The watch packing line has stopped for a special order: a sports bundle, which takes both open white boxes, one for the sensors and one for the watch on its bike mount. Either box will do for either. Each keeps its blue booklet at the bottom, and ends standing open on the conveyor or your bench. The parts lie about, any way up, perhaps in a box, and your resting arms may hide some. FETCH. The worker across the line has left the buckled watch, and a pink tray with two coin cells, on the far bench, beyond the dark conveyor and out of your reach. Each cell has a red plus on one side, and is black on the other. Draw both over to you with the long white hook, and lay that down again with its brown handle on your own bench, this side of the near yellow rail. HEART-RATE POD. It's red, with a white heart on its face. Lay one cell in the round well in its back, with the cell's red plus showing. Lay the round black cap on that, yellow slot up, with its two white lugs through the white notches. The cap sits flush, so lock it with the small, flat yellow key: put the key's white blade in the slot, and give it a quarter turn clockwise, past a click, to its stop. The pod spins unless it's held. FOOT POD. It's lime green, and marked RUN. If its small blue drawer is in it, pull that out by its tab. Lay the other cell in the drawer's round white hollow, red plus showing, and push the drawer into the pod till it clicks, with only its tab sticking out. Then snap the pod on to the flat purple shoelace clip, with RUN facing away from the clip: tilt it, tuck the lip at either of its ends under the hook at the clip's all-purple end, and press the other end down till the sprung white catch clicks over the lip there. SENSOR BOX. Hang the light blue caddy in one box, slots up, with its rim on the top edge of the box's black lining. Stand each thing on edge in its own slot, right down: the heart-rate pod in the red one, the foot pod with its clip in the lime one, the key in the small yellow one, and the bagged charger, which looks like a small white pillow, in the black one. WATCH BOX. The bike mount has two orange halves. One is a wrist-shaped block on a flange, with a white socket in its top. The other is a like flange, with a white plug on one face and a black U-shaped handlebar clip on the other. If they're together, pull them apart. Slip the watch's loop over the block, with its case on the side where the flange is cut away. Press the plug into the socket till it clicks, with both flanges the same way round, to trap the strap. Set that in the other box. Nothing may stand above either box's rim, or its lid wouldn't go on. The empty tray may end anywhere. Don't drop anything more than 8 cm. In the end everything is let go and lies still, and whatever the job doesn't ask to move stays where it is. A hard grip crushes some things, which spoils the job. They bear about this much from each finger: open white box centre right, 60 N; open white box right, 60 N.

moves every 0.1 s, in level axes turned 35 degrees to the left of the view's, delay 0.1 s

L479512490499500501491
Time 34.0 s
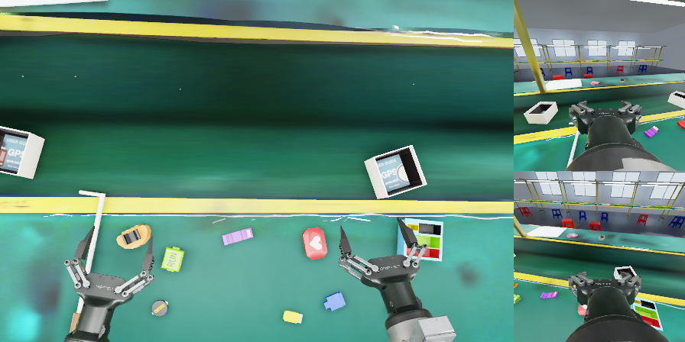C548 R542666382537558573590497456103e518631237 L450670442567529568571501429101e331639328

L458523480499499501491
L448532476498498503484
L448532476498499502488e474455482
L448531476498499502483e476456488
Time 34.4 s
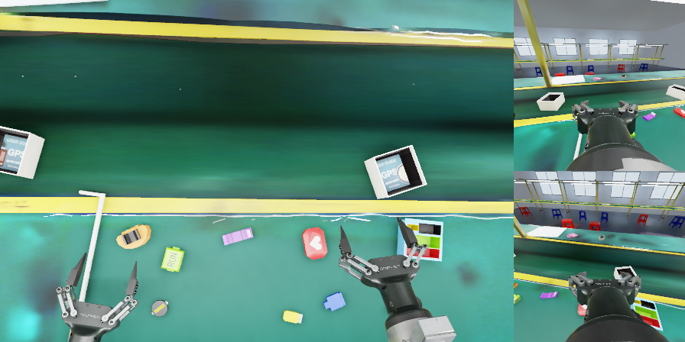C548 R542666382537558573590497456103e518631237 L435678434567530568572500430088e324627319

L447534476498499503488
L448532476498499503484
L447533476498498503489
L447532476498498502484
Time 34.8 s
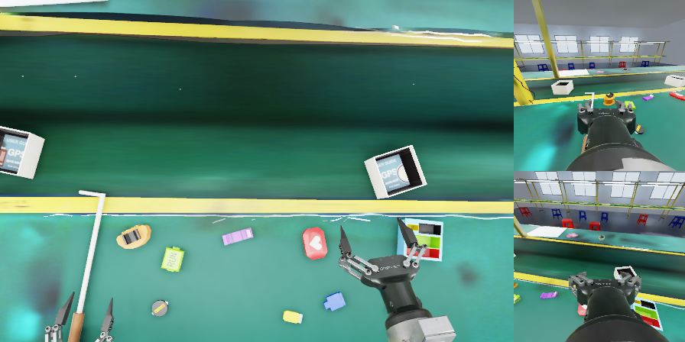C548 R542666382537558573590497456103e518631237 L414689424565533569572501431069e317612314

L446533476497499502488e491476499
L445533476497499503483e492480501
L446533475498499503489
L467521484499499502493
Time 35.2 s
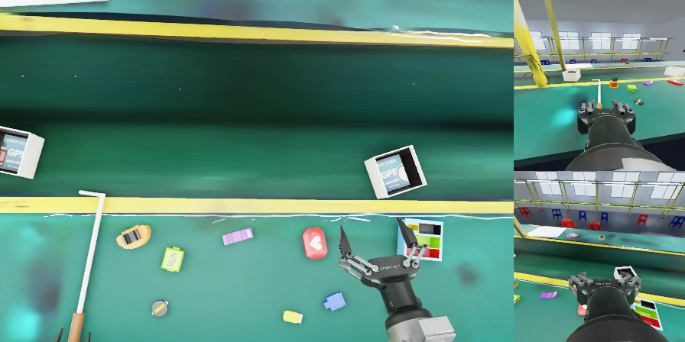C548 R542666382537558573590497456103e518631237 L393701415563536569573500432050e315603313

L487510494
hold
hold
hold
L507503508500500500488
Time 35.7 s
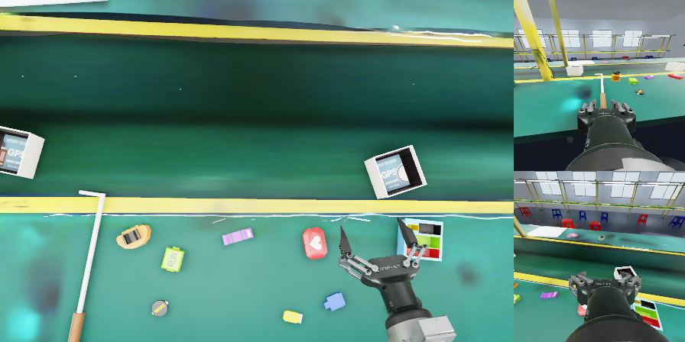C548 R542666382537558573590497456103e518631237 L388705412562537569574501433046e315603312

L515507516500499500488
L515511516500499500491
L512513510
L505511504
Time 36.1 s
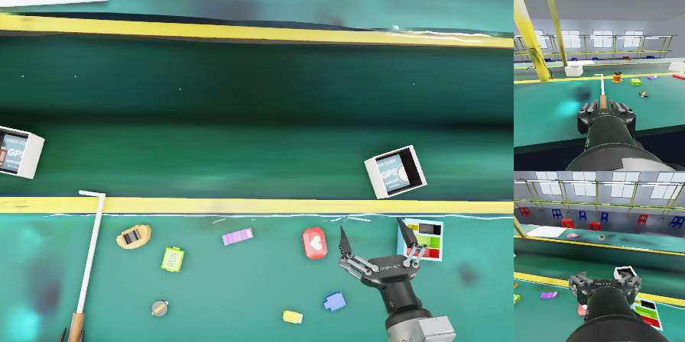C548 R542666382537558573590497456103e518631237 L392708417562537569574501433035e316608314

L502505501
L500503500499500500465
L500502500500500500465
L500502500500500500477
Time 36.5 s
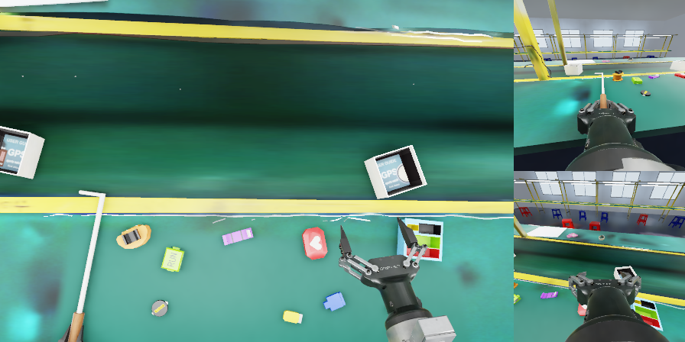C548 R542666382537558573590497456103e518631237 L393709418562537569574501433021e316610315

L500502499499500500481
L500502499499500500481
L500502499500500501481
L501485500499500500490
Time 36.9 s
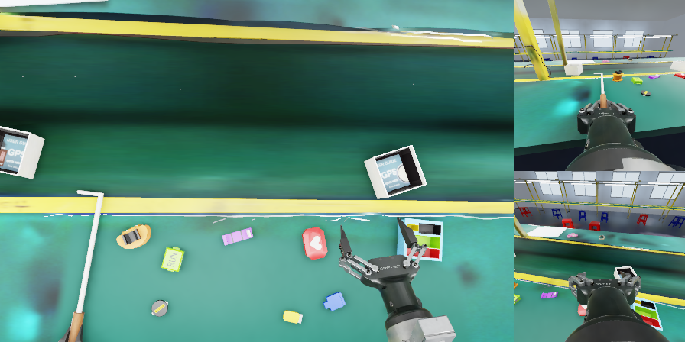C548 R542666382537558573590497456103e518631237 L393709418562537569574501433020e316610315

L503468501
L516455515497500496490
L529453527495500493490
L536451531495501492490
